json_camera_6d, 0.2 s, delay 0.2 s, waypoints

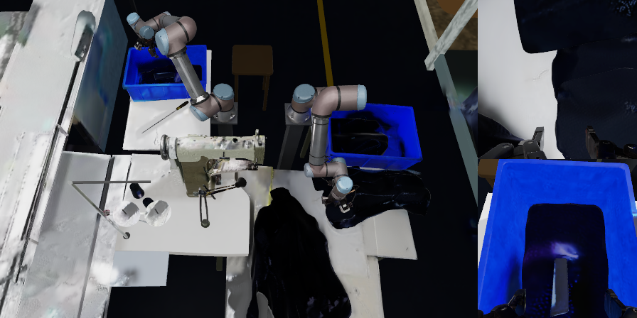R -547 -717 2409, 29 42 86, 6 89 -45, 87. L 530 262 2064, -1 45 89, 100 3 -1, 50. Camera 2087, 1 -45 -89
{"right": {"position": [-0.547, -0.717, 2.409], "rotation": [0.956, -0.184, -0.227, 0.064, 0.890, -0.451], "gripper": 0.087}, "left": {"position": [0.530, 0.262, 2.064], "rotation": [0.035, -0.892, 0.451, 0.999, 0.035, -0.009], "gripper": 0.050}}

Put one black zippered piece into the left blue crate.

{"right": {"position": [-0.546, -0.716, 2.410], "rotation": [0.954, -0.198, -0.223, 0.080, 0.889, -0.450], "gripper": 0.088}, "left": {"position": [0.529, 0.269, 2.090], "rotation": [0.035, -0.892, 0.451, 0.999, 0.035, -0.010], "gripper": 0.051}}
